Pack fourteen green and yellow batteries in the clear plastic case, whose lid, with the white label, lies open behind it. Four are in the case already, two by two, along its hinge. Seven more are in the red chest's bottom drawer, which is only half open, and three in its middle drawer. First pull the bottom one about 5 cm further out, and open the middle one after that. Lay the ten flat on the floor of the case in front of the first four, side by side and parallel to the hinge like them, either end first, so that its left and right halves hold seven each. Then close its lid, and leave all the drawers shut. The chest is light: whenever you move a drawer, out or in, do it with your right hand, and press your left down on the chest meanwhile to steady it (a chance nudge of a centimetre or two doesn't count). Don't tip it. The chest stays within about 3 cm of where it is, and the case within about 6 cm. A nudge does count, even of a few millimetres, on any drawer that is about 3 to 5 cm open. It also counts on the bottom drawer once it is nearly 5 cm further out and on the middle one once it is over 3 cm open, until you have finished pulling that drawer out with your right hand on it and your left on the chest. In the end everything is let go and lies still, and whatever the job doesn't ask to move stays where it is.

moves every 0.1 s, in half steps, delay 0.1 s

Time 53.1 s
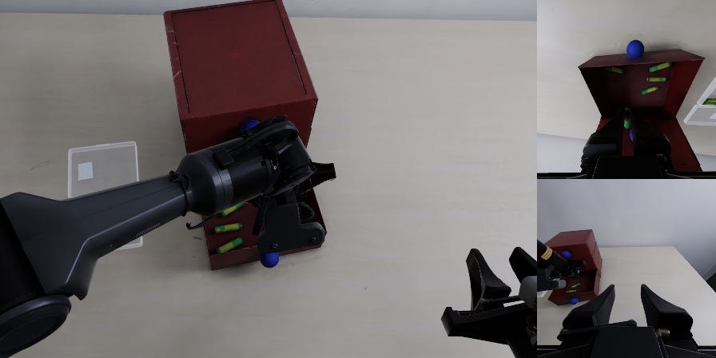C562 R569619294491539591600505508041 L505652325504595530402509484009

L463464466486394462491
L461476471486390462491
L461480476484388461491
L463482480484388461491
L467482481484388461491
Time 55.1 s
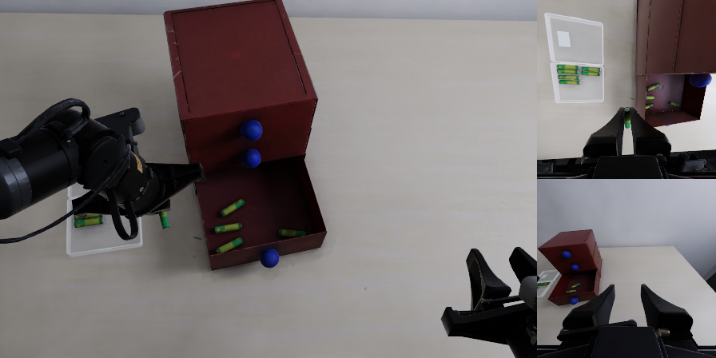C562 R569619294491539591600505508041 L473650318517597517595479525009

L448504528486388466491
L447506525486388466491
L446506524486388466491
L445516522486388466491
L445524522486388466491
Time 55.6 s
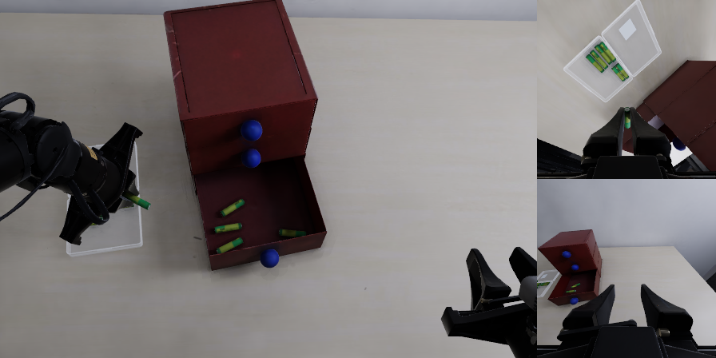C562 R569619294491539591600505508041 L459654325521596520542472586009

L458546517491414473491
L473564513495438479491
L488558510499468488491
L496542507501484494491
L501526507502494496491
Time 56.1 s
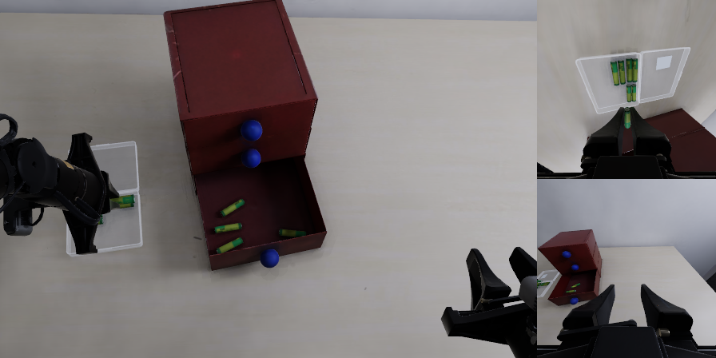C562 R569619294491539591600505508041 L451664328522594525492476597009

L502522505
L501514503
L501508503
hold
hold
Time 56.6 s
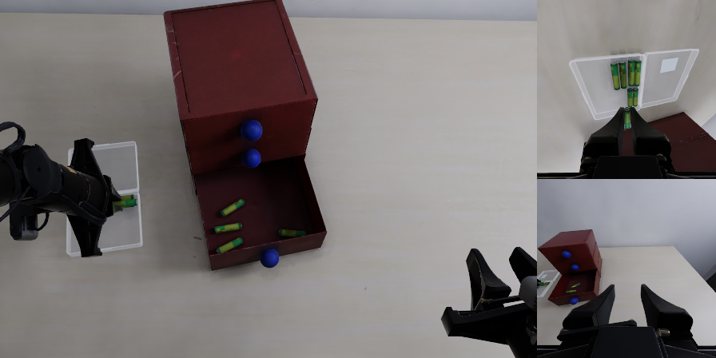C562 R569619294491539591600505508041 L451667328523594526491475597009

hold
hold
L490512502502496505491
L479524501501494512491
L480528499501496512491
L487526498501500507491
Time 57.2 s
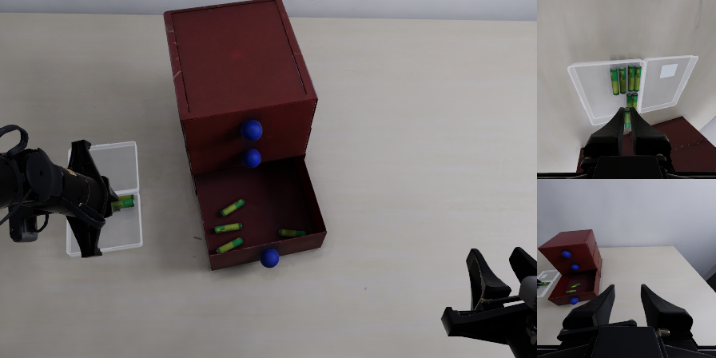C562 R569619294491539591600505508041 L449670329519594527489475596009

L498520499
L503518499
L503510499
L503504499
L503502499
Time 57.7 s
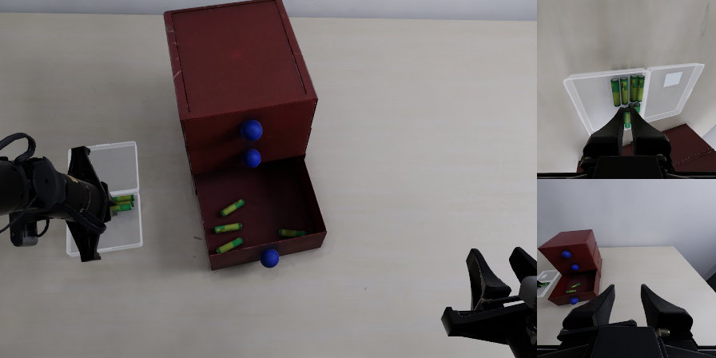C562 R569619294491539591600505508041 L447674329517595528489474596009

hold
hold
L504500497
L504500497
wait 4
L503500499500500500514
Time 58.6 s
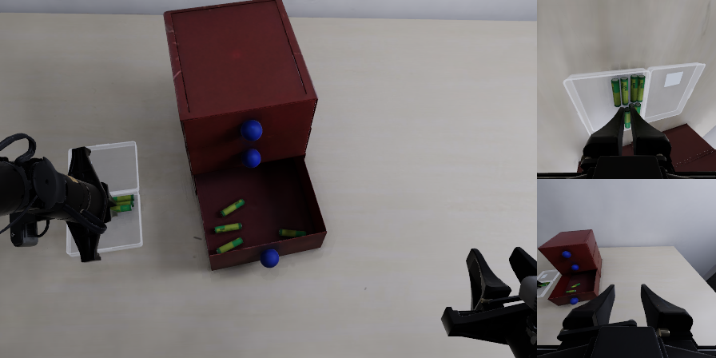C562 R569619294491539591600505508041 L447674328517595527490474596009

L503500499500500500507
hold
hold
hold
hold
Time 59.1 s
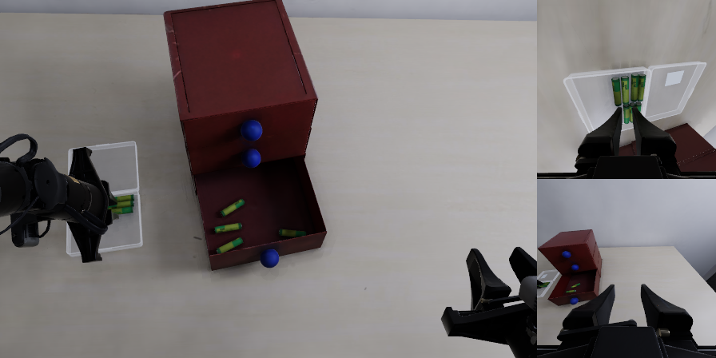C562 R569619294491539591600505508041 L448674328517595527489474596016

hold
L499500502
L498500504
L497500505
L498500508
L498498508
L499498506
L500474504
L498450504
L509414500503512504500
L520388496503526508500
L544400484507558517500
L563422471510586525500
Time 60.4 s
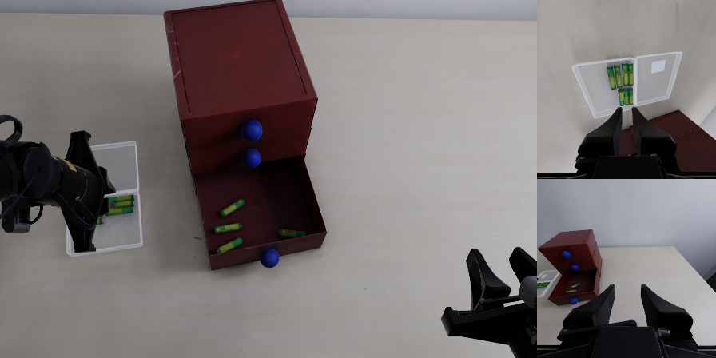C562 R569619294491539591600505508041 L450661328518595527499473596016

L574448463513604529500
L575458461514610529500
L571462461516612530500
L569460460519612529500
L563462467521612530500
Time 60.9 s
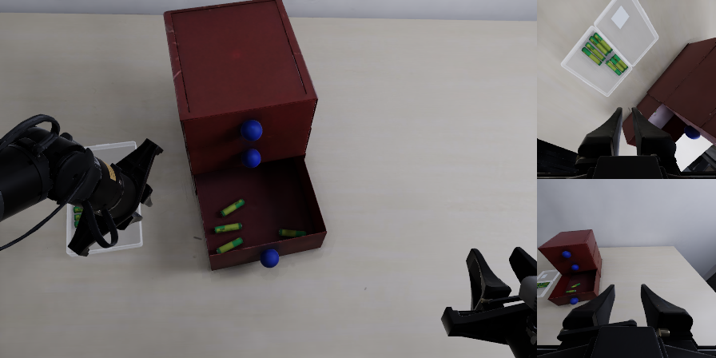C562 R569619294491539591600505508041 L468653319518596521567473569016

L561464472521610530500
L555470483521610530500
L555474489520610532500
L550484498519610534500
L548490506516610535500
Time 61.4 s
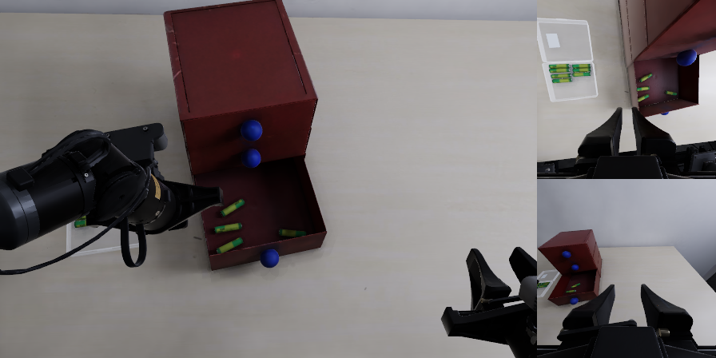C562 R569619294491539591600505508041 L481648311515597521599485497016

L546496516516610535500
L547500523515612537500
L545508527515612537500
L546512529514612536500
L544532528514610536500
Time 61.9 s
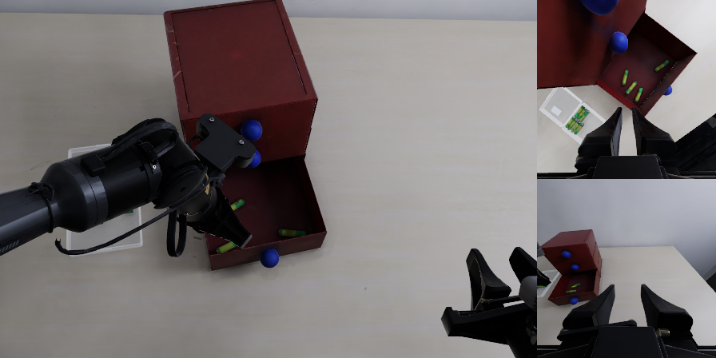C562 R569619294491539591600505508041 L490650313509597521568509427016

L544550528512608535500
L532568520507576526500
L522576515506546514500
L514558512504520504500
L507538508504510500500
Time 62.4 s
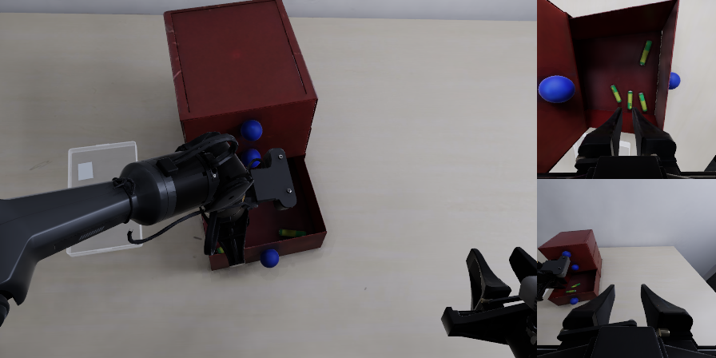C562 R569619294491539591600505508041 L494664316503598521515520403016

L504524506
L502520505
L503512504
L501506503
hold
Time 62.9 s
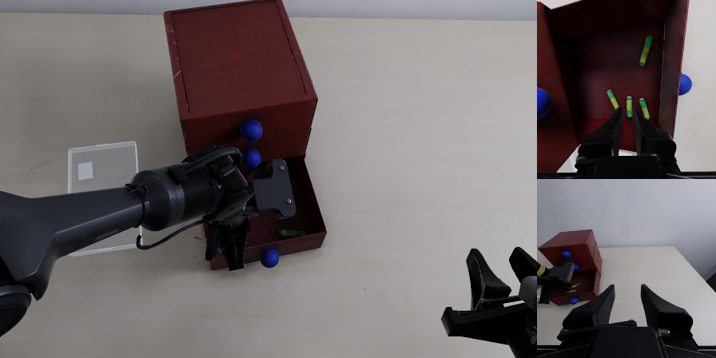C562 R569619294491539591600505508041 L495669316504598522513521403016

hold
hold
L503510504500500500505
L504522504500500500505
L504526504
L503524504
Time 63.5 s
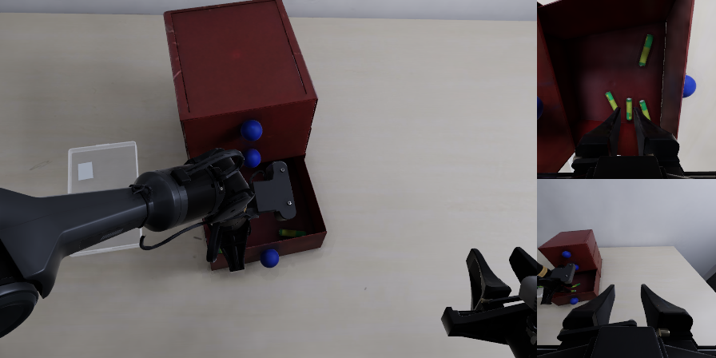C562 R569619294491539591600505508041 L495671317504598522512521403020

L502522501
L502520501
L502518501
L502514501
L500508500
